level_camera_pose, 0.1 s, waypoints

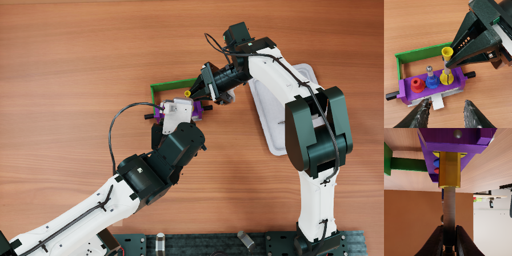R -16 779 355, -83 51 -22, 26 0 -97, 8. L -36 718 269, 14 58 80, 99 0 -16, 27. Camera 892, -2 95 33, 100 2 0
R496695339417551478526500403008 L491679317514558580599500484027

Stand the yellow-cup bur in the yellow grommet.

R497699339417551478525500403000 L491679317514558580599499484027
